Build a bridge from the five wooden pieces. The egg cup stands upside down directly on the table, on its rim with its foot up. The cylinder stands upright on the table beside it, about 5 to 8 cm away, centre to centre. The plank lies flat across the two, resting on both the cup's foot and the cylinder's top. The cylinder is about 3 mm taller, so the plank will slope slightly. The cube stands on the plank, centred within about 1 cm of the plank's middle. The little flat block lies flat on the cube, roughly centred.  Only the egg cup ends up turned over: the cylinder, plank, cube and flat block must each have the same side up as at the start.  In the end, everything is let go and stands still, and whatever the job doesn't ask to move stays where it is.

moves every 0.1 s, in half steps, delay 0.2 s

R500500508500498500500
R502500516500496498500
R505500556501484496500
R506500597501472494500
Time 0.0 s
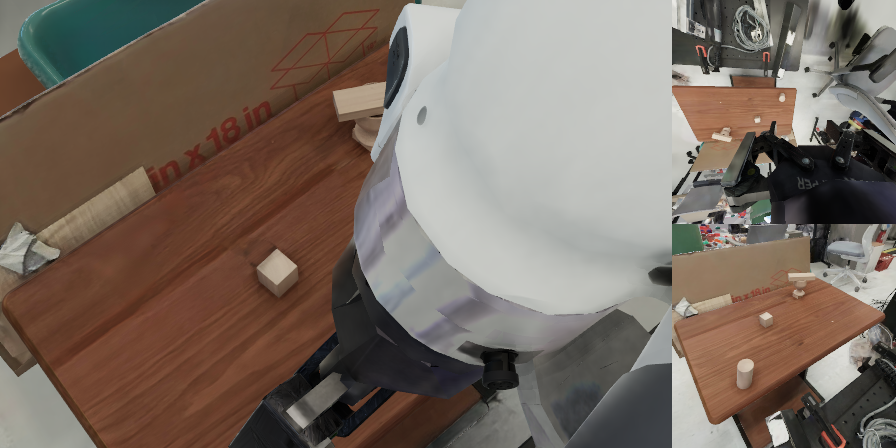C561 R507613288475597500430482430088e623538223

R510498648502460489500
R509498679501454485500
R508500693500448482500
R505502698500446482500
R503520698502444481500
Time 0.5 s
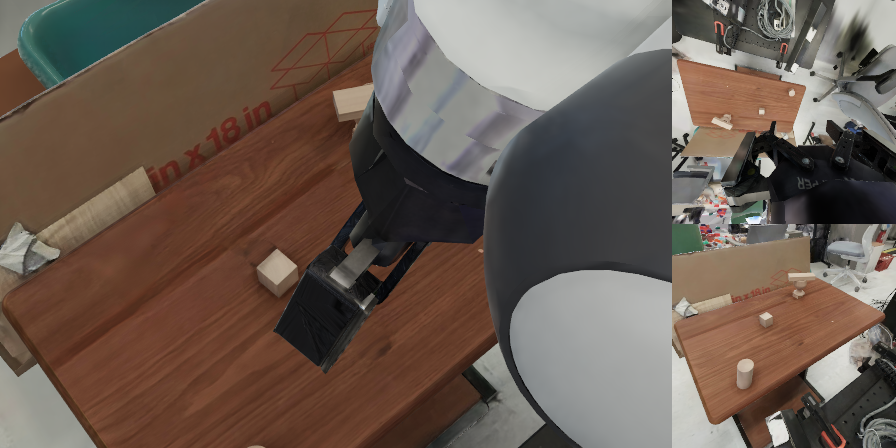C561 R510613310478598497447486416088e615535234

R503536698504444481500
R504566690506446480500
R504590682506448482500
R504610674506450482467
R501618672507452486467
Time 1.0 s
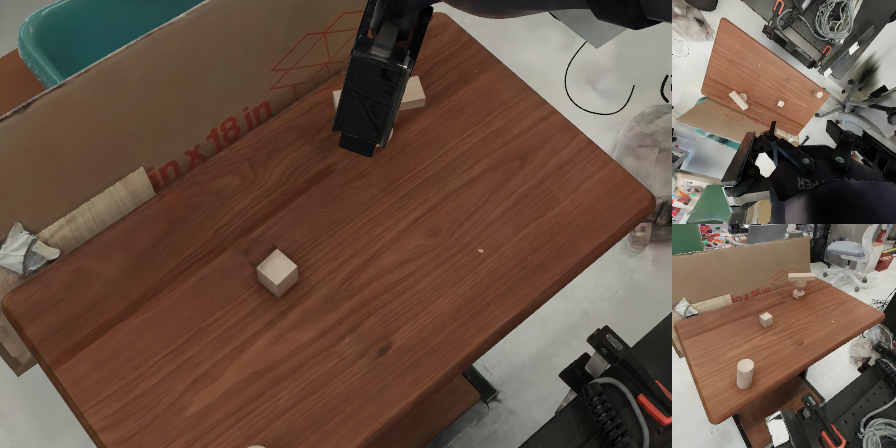C561 R513624347490599494480492402087e594536258

R500624675509452488469
R500624677510452489479
R501628672512454489488
R500632668512456491500
R497640636511464493500
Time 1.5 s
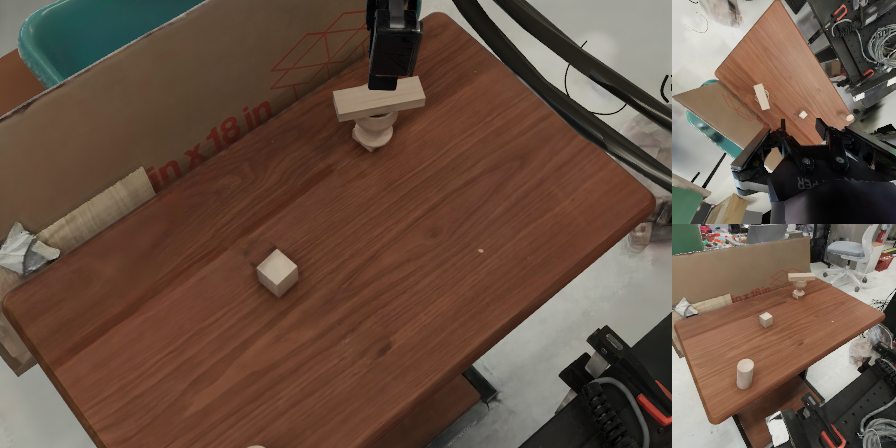C561 R515649374497600496508496400055e578546278

R495646608509472494500
R492632570505482497500
R490616545504490499500
R488574529504494499500
R489540523504496501500
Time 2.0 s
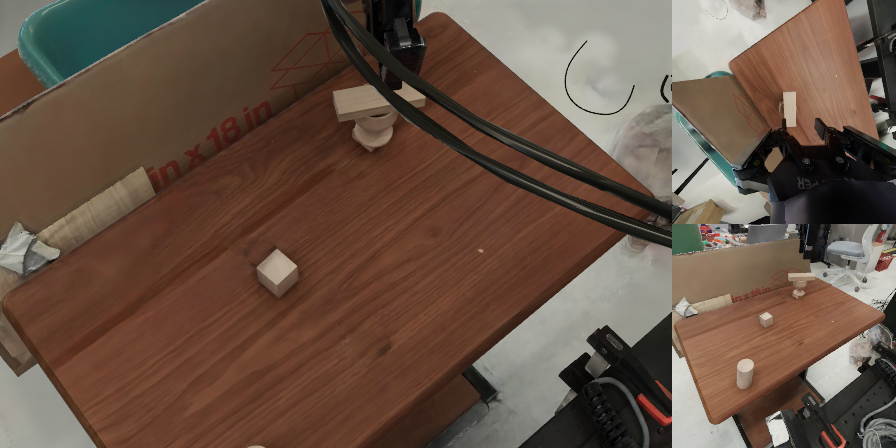C561 R516674388501600498520498402055e570557292

R489510521505496503500
R490496519505496503500
R492492518
R493494516
R495494515
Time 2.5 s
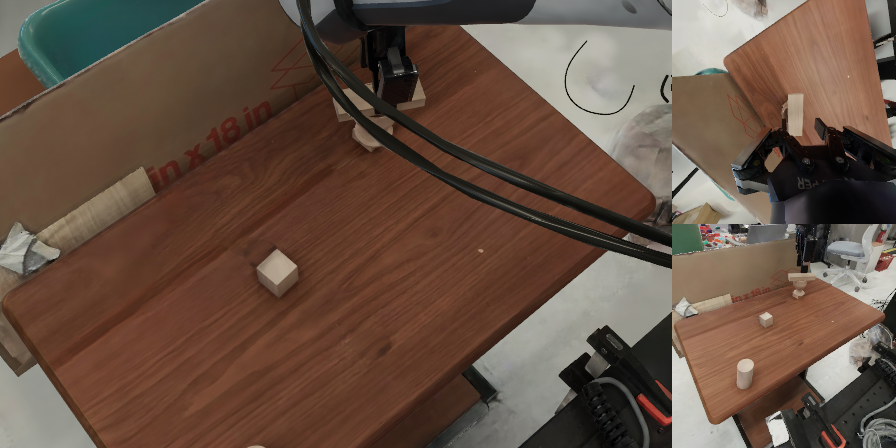C561 R515680389501600499521499402055e568561295

R495496514
R497496513
R498498509
R499500506
R499502502
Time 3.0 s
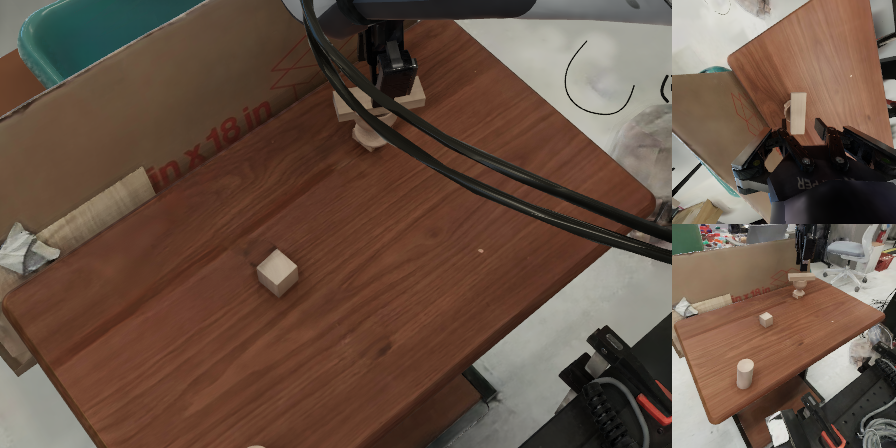C561 R515679390500600500522500402055e568561295

hold
hold
hold
hold
hold
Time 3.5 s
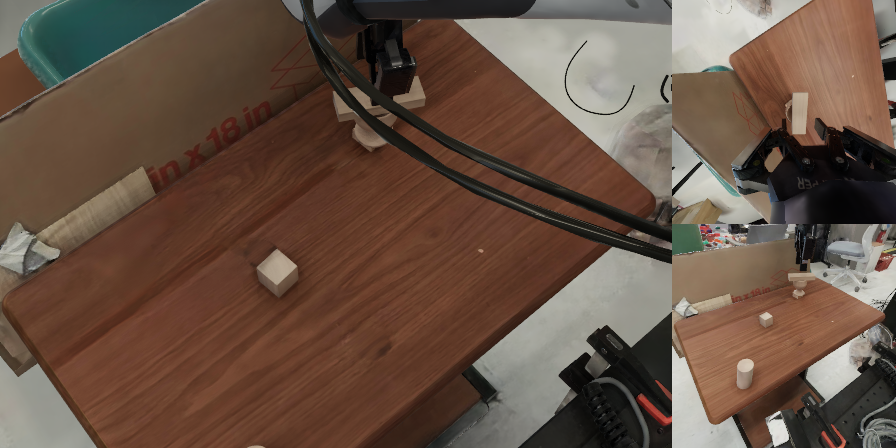C561 R515679390500600500523500403055e568562296

hold
R506502499
R510506498
R510526500
R508546500
R506550499
R503546497
R503528495
R501512496
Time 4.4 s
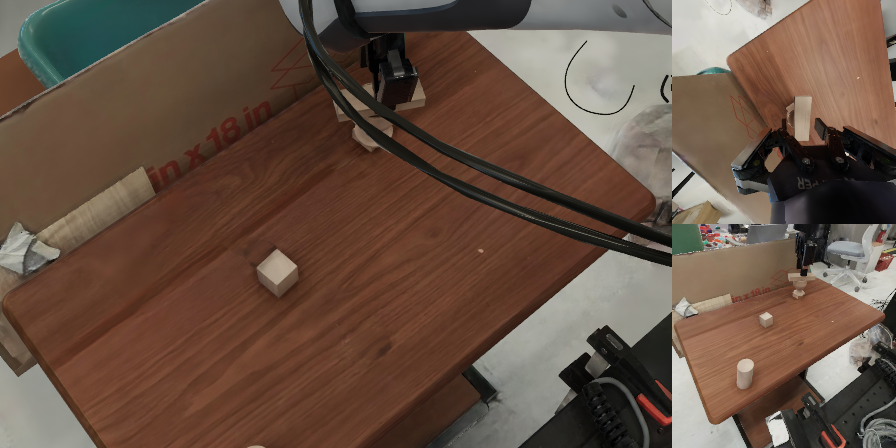C561 R516685391501600500522500403055e567564297

hold
R501496498
R501498496500498502460
R501498496500498502460
R501498496500498502460
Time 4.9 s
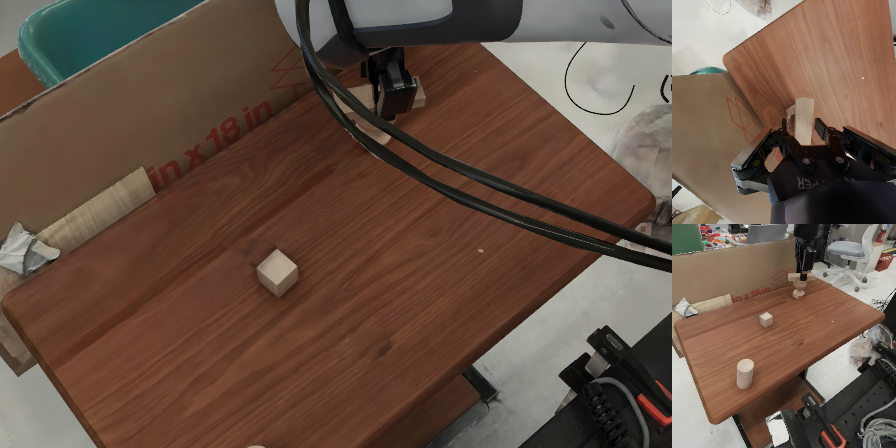C561 R516687391501600501522500403053e566565298

R503498493500498500460
R503470493500500500466
R503442493500500500471
R493416481498492500471
R488400466498486499471
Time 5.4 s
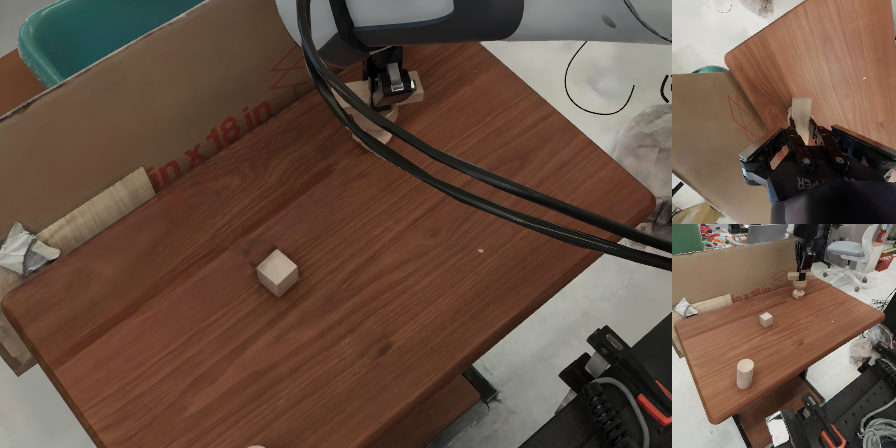C561 R515686392500600502523502403029e567564297

R462422425495466497490
R441450390495448497490
R420478359497432495490
R410494342497424495490
R405496339499420494490
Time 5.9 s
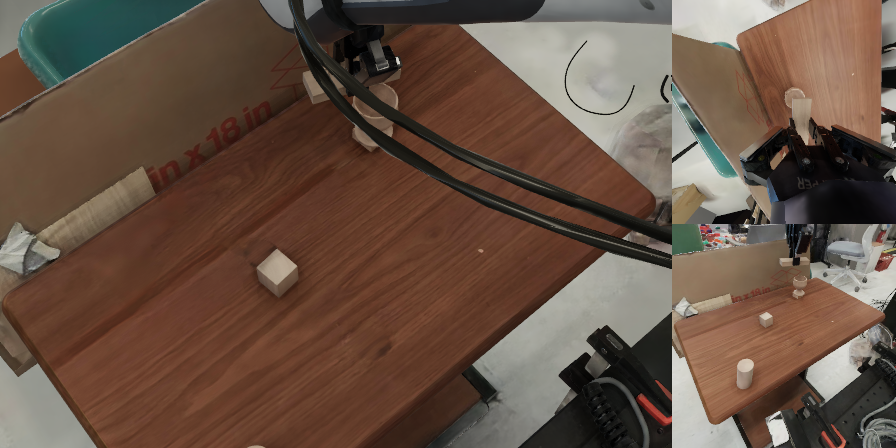C561 R505674382498600501545502411029e568558292

R406494345501418496490
R410494351501416498490
R411494357501416498490
R423516374501426498490
R434536392503436497490
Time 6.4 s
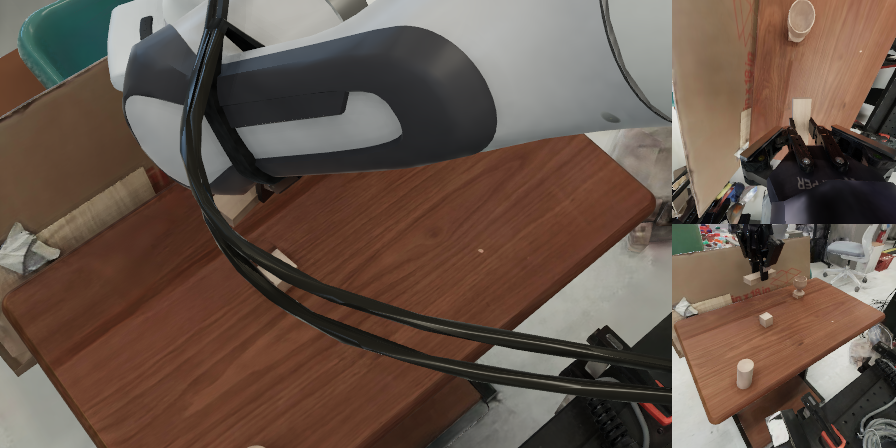C561 R483674351500600499585500447029e565554284

R461580431503456497490
R479616464501472498490
R494636491501486498490
R501640506500494500490
R500608510
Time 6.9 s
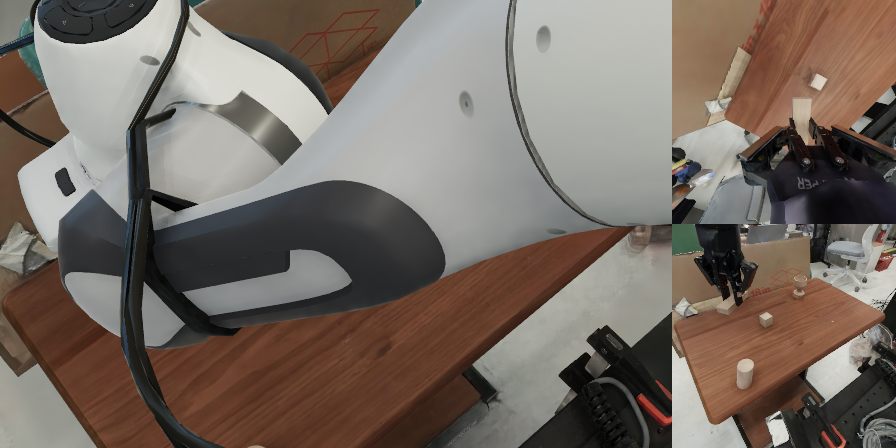C561 R474686335500600500597500474029e560557283

R501574512
R499544515
R498528517
R496522517
R496526517
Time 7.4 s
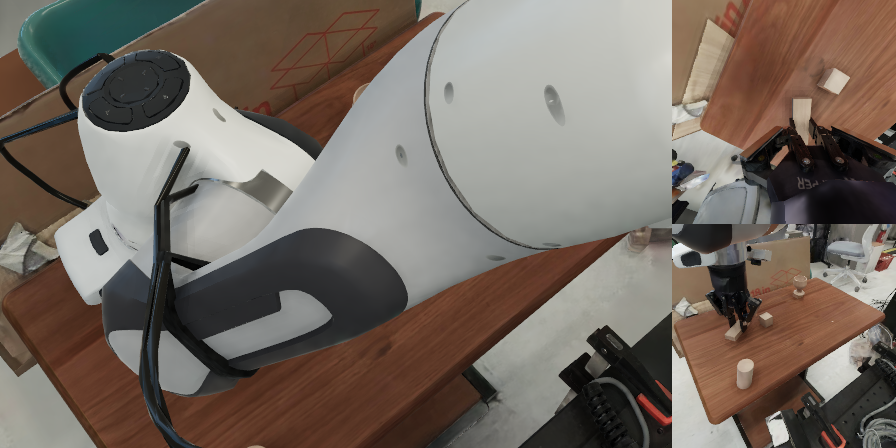C561 R474701335499600498597500475029e555564287

R498524517
R497522515
R497516515
R497512515
R498510517503500497526
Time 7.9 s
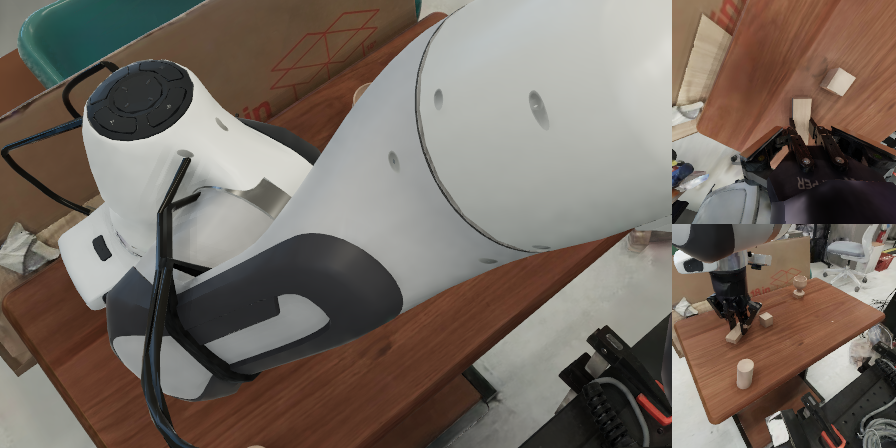C561 R474704335499600498597500475029e555565288

R498510517503500497526
R499494513503500497540
R497476507501500498540
R504428507503502497532
R511384510507504494523
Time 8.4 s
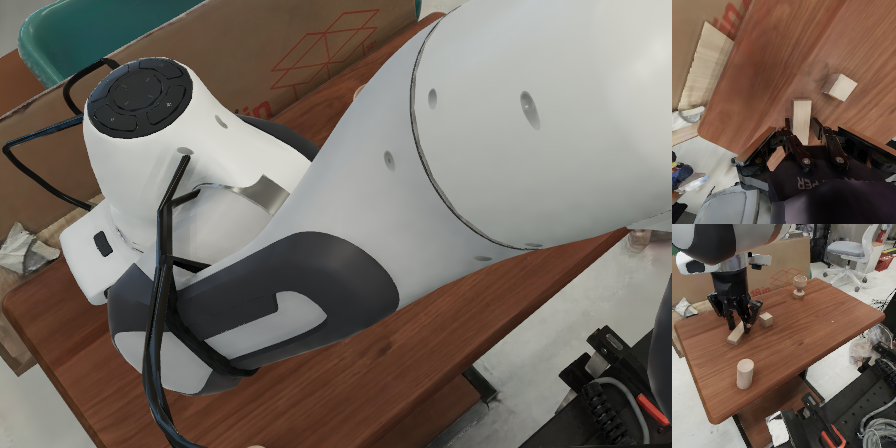C561 R473703337499600500597501475057e555564287

R541380534520510489514
R564390555531518484506
R595428580546526479500
R616464592554534475500
R625484602559536472500
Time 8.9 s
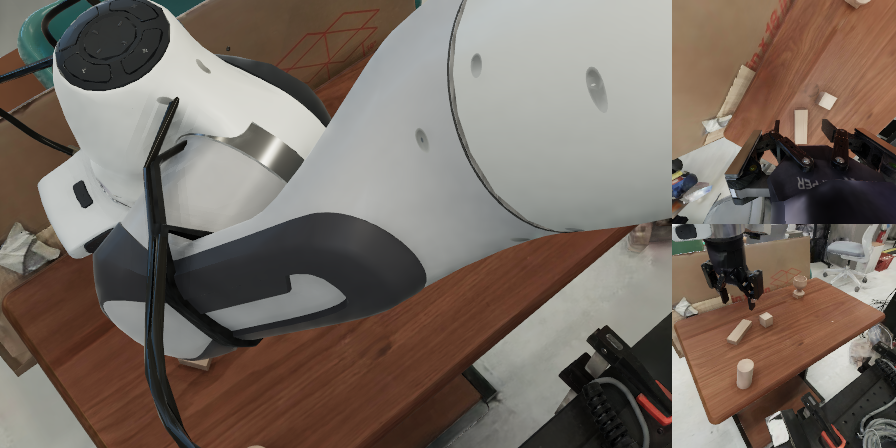C561 R477687349503599516596501471076e556560283

R620492608559536472500
R614492611561536471500
R609496616561538469500
R597498609554536469500
R581498602550532470500
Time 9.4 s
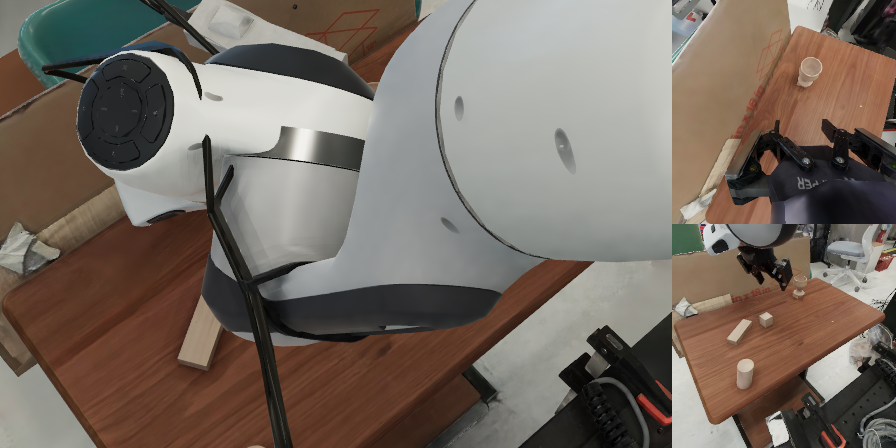C561 R502685374531580551587499450076e552561278

R554498574538524479500
R532502550527516485500
R517504527517512492500
R511506512509510496500
R510502506507508496500
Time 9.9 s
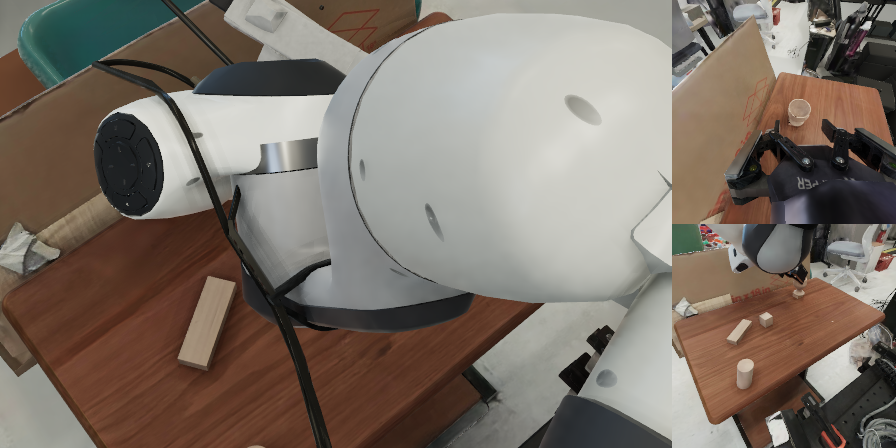C561 R510687385544566561582499442076e545567278

R511498502506508499500
R513496501506506499500
R512494499504506499500
R512494499504506499500
R512494497504506499500
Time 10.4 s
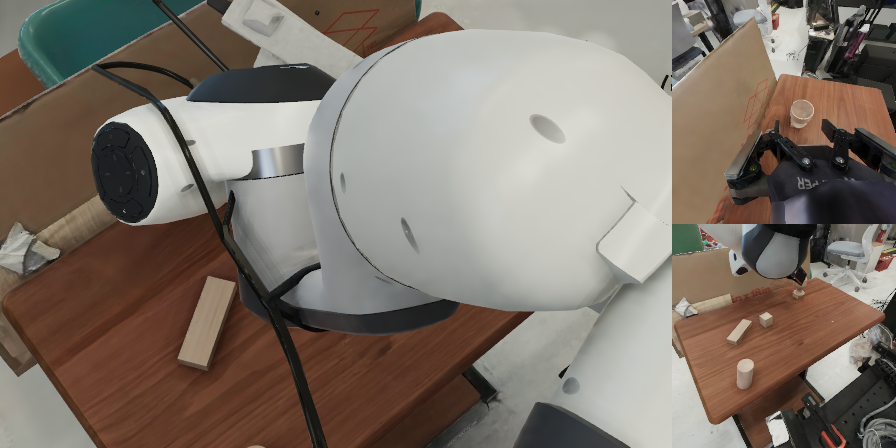C561 R509688386544565561581499442076e544569279

R512496497503506497500
R507496496
R503498497
hold
hold
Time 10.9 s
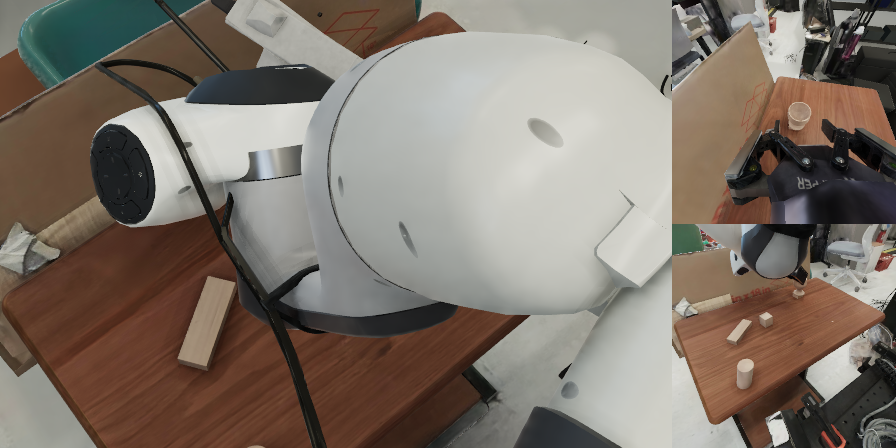C561 R511687386547564561580500439076e544569278

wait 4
R502502500
hold
R511512510
R519522520
R526534531
R528544541
R519542537
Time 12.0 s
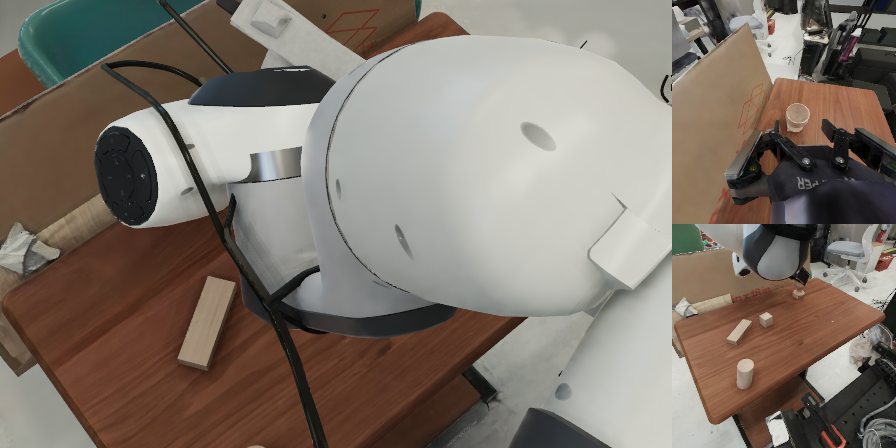C561 R514689388549563561579498438076e543571279

R509534531499498506500
R499522521499496506500
R493512512499496506500
R489508507497496507500
R491506506497496507500
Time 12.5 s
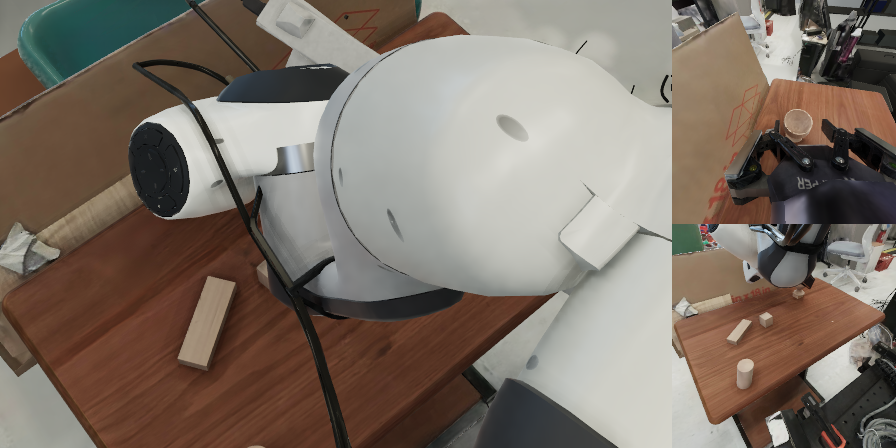C561 R517693391549562561579498438076e542574282

R493508506497498507460
R493508504497498507460
R497506503497498505460
R499506502499498502460
R498488499499498502460
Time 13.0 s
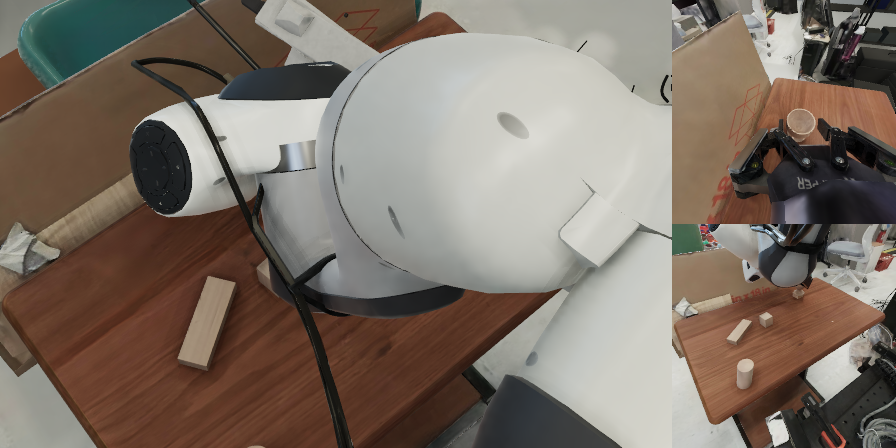C561 R516693392547563561579500439055e543574282

R499470496498500500460
R500468490495500503460
R502466483489502507460
R509474459472506519490
R516484435454508531490
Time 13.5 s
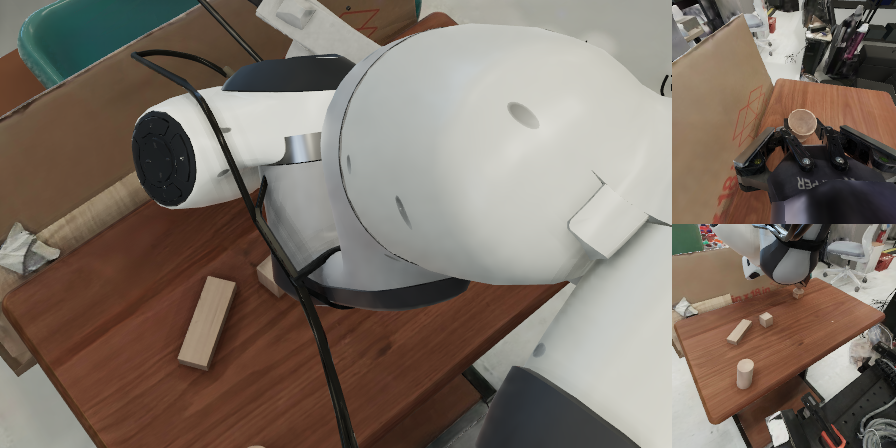C561 R516691393546564561579501439048e545572283

R522488411439512547490
R525484396429514556490
R526482385426514562490
R523480380427512564490
R520482376430510568490
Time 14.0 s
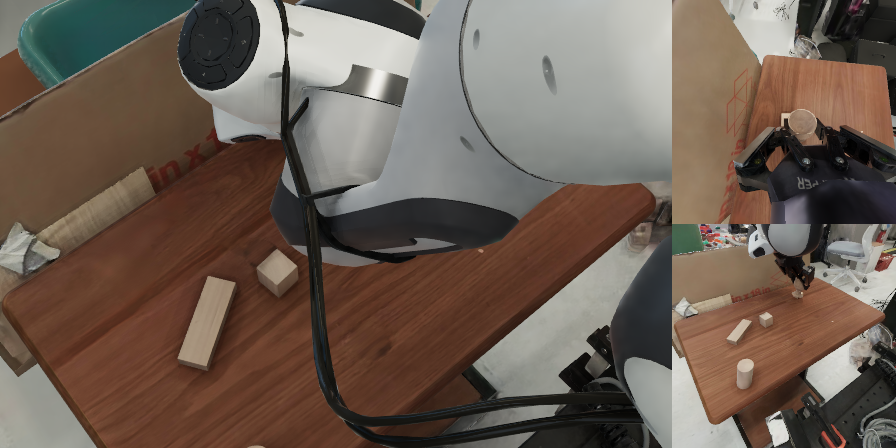C561 R518692383529591531573500432048e559563289

R517484373432510569490
R515486373434510571490
R516486375436510570490
R514486377440508568490
R509484381444508567490
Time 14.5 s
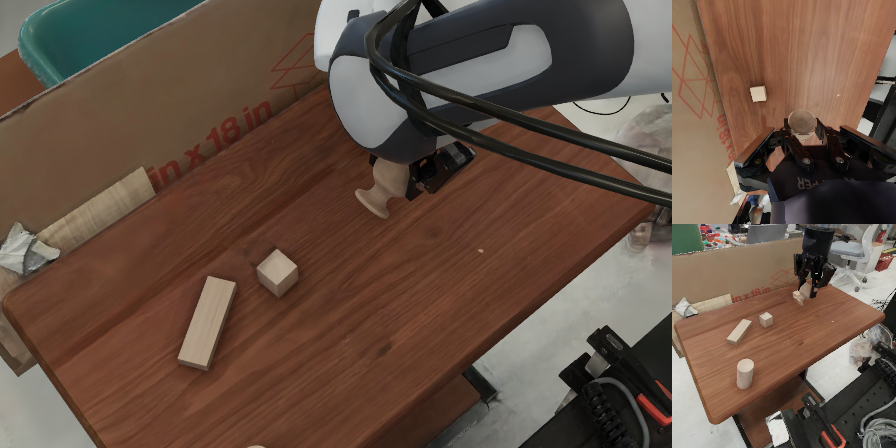C561 R521691366485598488565500424048e580555294

R500502402457504553490
R491520420468502540490
R482538442481498525490
R475548455488496517490
R473542465493494512490
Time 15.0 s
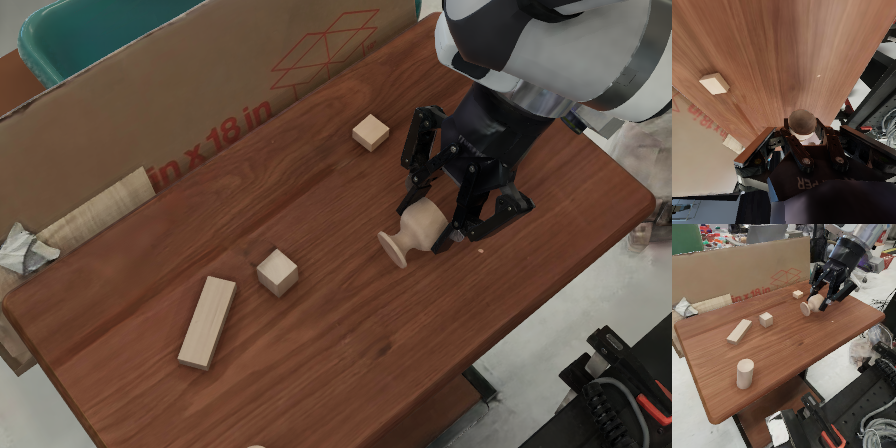C561 R526694354457584467559499420048e592555299

R474532477496496509490
R476522487498498509490
R477518491498498509490
R477512491498498509490
R479508490498498509490
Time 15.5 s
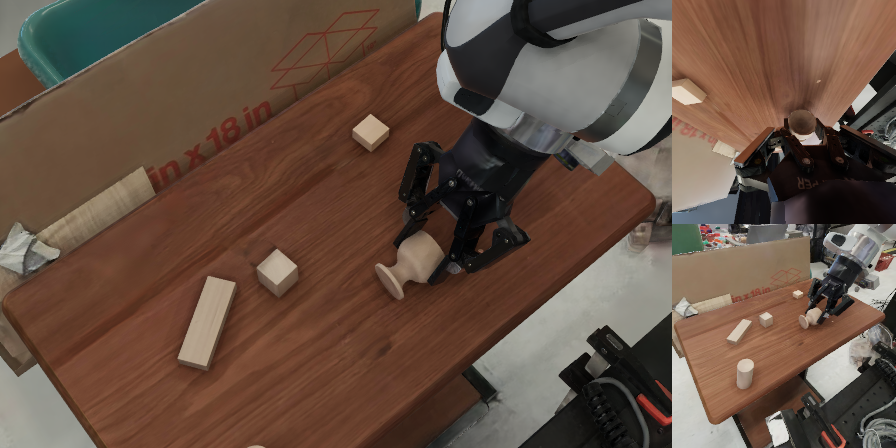C561 R525701350456582464560498420048e592559303

R479504490499498506490
R481500490499498506490
R481500490499498506490
R481500488497498507490
R483500490499498506528
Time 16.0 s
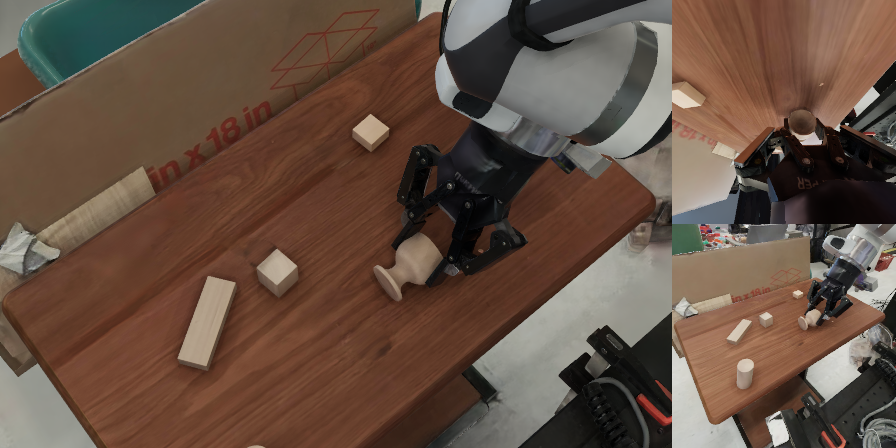C561 R524702350455582464561499420048e592560304

R488500493499498504528
R494480493499498502528
R497458497500500500522
R500454498506500490513
R505452497512500483500
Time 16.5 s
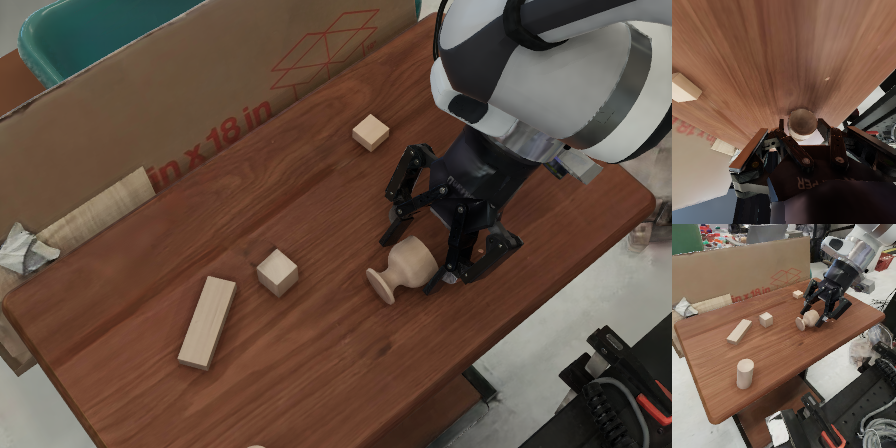C561 R522702350453580464561500421071e591560303

R509462494526500461500
R518476490540500441500
R523482484551500427500
R523480482556502423500
R523478486560504422500
